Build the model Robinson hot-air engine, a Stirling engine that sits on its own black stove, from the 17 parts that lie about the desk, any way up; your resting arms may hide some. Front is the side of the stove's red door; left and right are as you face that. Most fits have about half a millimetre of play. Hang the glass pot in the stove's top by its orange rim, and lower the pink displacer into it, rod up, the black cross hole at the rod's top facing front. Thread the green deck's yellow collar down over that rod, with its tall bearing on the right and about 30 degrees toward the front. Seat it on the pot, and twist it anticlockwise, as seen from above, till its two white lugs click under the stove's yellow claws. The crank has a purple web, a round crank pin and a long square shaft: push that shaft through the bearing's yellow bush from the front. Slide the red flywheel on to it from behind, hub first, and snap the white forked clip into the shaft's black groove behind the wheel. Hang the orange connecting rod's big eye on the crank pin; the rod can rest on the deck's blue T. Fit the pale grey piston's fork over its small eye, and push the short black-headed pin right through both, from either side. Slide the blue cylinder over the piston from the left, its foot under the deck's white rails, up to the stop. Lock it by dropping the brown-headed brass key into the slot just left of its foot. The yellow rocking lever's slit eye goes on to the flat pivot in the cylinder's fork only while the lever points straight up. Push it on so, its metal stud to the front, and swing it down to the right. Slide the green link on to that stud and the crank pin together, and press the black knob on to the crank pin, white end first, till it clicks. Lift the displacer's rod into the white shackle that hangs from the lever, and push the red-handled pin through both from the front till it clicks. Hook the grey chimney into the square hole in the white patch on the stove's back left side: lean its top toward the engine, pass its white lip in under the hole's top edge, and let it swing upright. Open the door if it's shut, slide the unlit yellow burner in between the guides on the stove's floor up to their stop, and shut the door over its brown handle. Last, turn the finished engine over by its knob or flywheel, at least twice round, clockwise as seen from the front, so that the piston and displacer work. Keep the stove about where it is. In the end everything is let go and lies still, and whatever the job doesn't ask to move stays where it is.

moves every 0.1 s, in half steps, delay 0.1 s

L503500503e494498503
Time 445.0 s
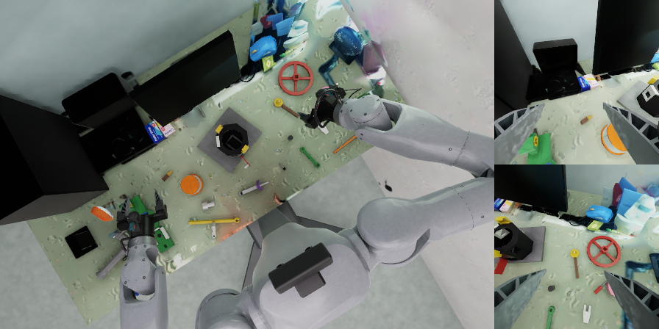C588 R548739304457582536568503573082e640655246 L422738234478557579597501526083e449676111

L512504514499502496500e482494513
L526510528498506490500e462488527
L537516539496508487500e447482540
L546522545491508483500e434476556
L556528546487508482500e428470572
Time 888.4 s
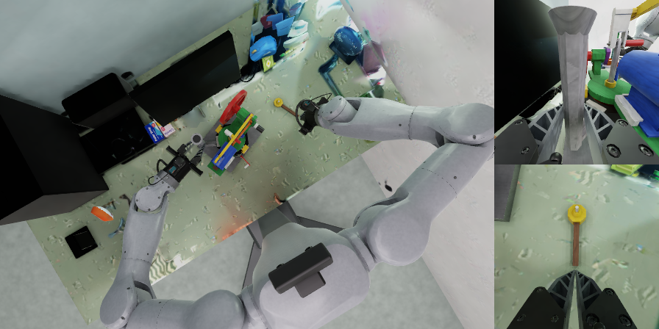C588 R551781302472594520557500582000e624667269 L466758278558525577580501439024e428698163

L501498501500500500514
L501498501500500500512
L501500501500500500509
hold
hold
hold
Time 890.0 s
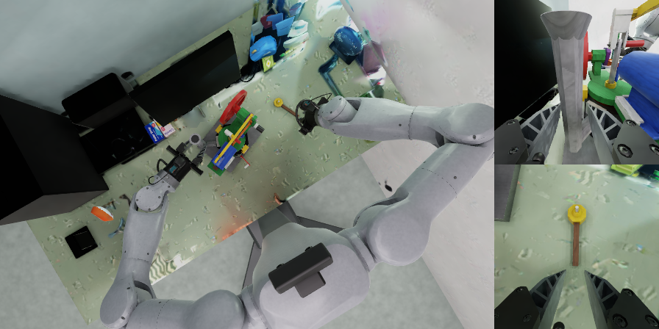C588 R551781302472594520557500582025e623668270 L466758278558525577580501439034e428698163

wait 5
R496514504e489506509
R487542510e466518526
R485552507e461524529
R491532497e478516517
R497512494
hold
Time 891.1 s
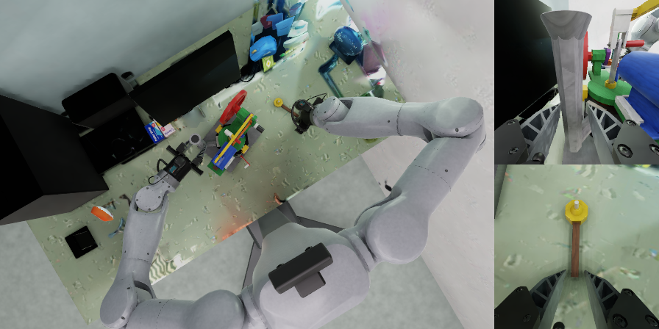C588 R549788304471594520557500582025e618671273 L466758278558525577580501439034e428698163

hold
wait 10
R501502499500500500475
R501502499500500500475
R504502499499500499488
R504502499499500499492
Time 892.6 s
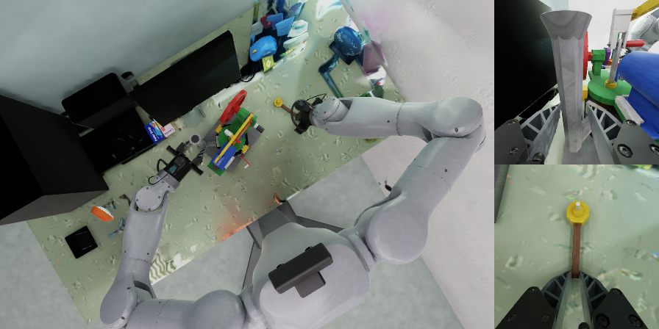C588 R548788304471594520557500582009e618671273 L466758278558525577580501439034e428698163

R504502499500500500492
R504502499500500500492
R504502499
R504502499
R504502499
R503502500
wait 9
L487494485e496490487
L464486454e487470465
L457484444e487462459
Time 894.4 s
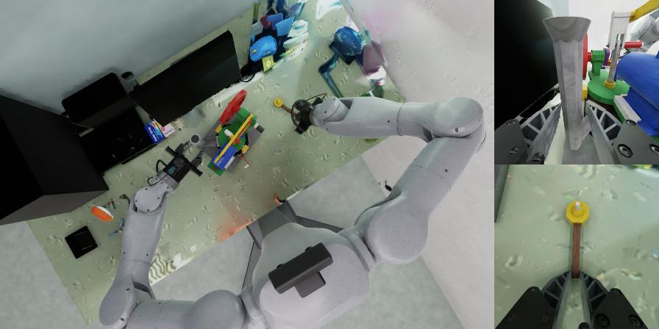C588 R548788304471593520557500582009e618671273 L464756275559524577579501439034e427697162

L474494466e493478476
L496496490
L503496497
hold
hold
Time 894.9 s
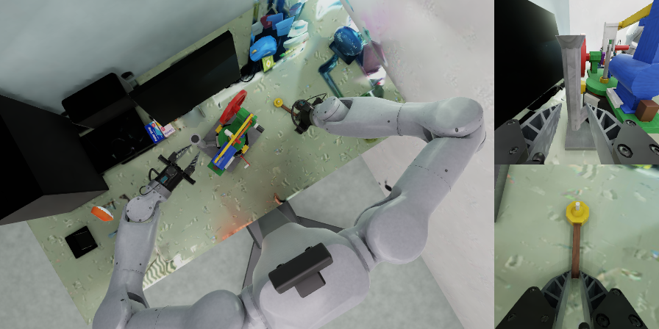C588 R548788304471593520557500582009e618671273 L460756270558525577580501439034e426691156

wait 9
L493494493e498494493
L474478472496502504500e495476473
L451458447492504509500e492452448
L438438423487506513500e493428429
L438424406483510517500e499410421
L449416398481514520500e507398424
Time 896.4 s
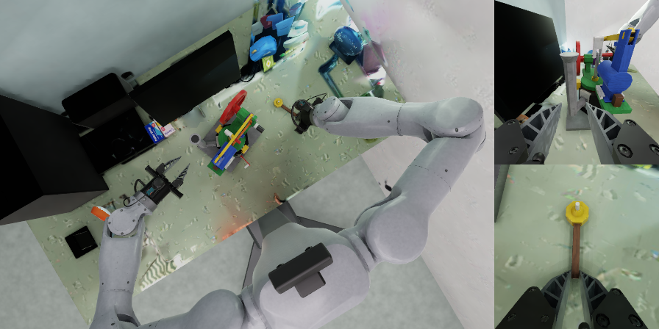C588 R548788304471593520557500582009e618671273 L450744255561536571575501434034e425680145

L465418399479516522500e515396433
L479426410479514522500e520402445
L490438429482512519500e522422460
L498464456487508510500e514448480
L500490480493504504500e506478494
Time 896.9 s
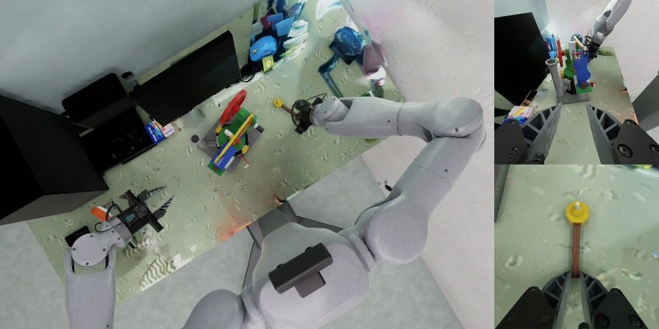C588 R548788304471593520557500582009e618671273 L446728235561555556567501426034e428660132

L500502494
hold
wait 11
R504484501e507490496
R504450501e521474487
R494436503e525470483
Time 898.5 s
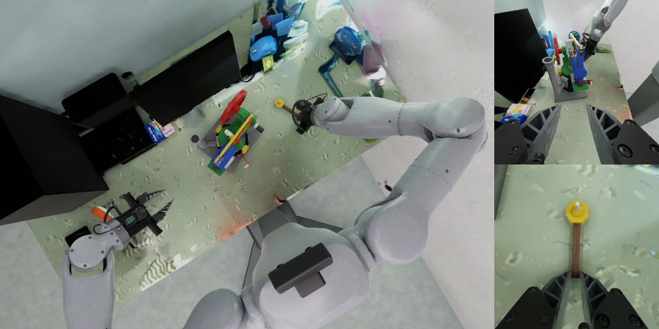C588 R550786303472594519557500582009e619670272 L446728233561557554566500425034e429658132

R487456510e514484488
R493482507
R496494501
R496494501
R496496501
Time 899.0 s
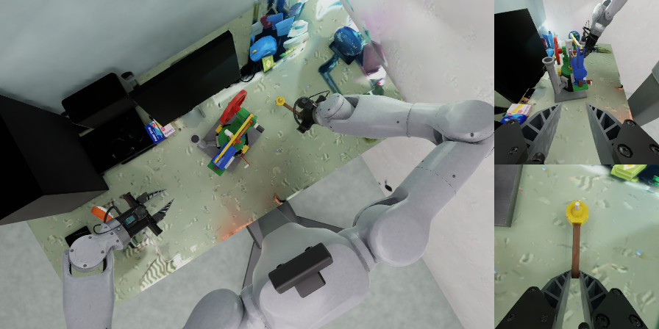C588 R549780303471594519557500582009e622666270 L446728233561557554566500425034e429658132

R494496503
R494496503
R494496503
R494496503
R496496504
R497496503
R499496501
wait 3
R483498489501498501492e493498507
R446494458502494507492e476494519
R411490411502492513492e455488535
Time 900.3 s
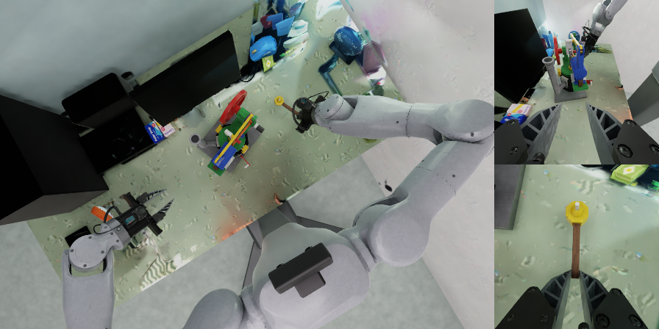C588 R545779301469593521556500583009e619665272 L446728233561557554566500425034e429658132

R406484376502494513492e437480545
R436482354497496506492e424472546
R478480356496502496492e420466542
R518480378497506489492e426464534
R541484409497506486492e438466524
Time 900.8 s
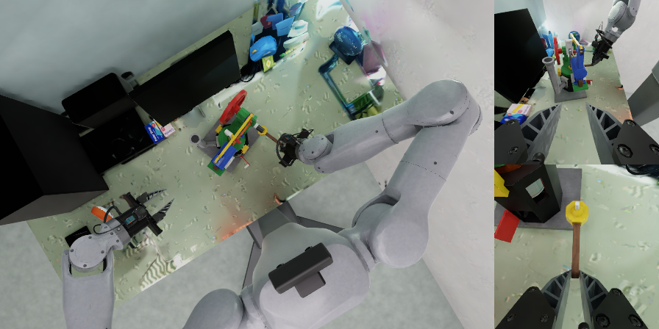C588 R534774269468592522560502580009e605660281 L446728233561557554566500425034e429658132

R539488446498504487492e459476513
R518494479e482490505
R503498494
hold
hold
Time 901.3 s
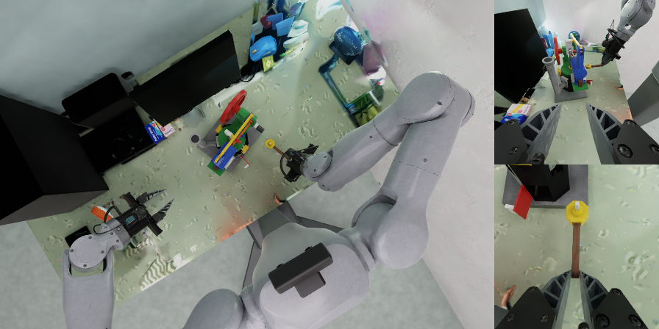C588 R539773263473594522561499579009e598657283 L446728233561557554566500425034e429658132

hold
R497502497e499506501
R489508492500498500492e497520503
R477518483500496500492e493540504
R469526475500494500492e492558506
R461528468497494500492e492570503
R458530465e494578497
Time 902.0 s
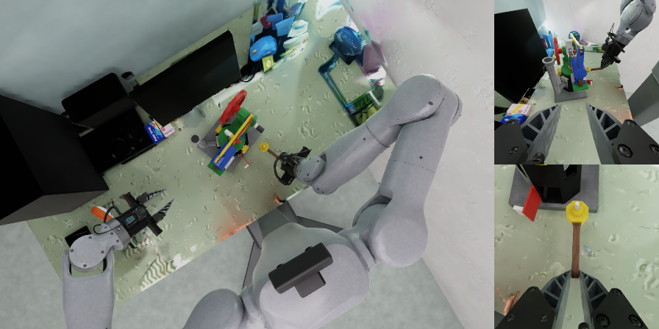C588 R533776260472593522559499581009e597665284 L446728233561557554566500425034e429658132

R459530468e497584492
R464528468497502500492e500582486
R470526474497506500492e504576482
R478522479497506500492e505566480
R487518485497506500492e507550482
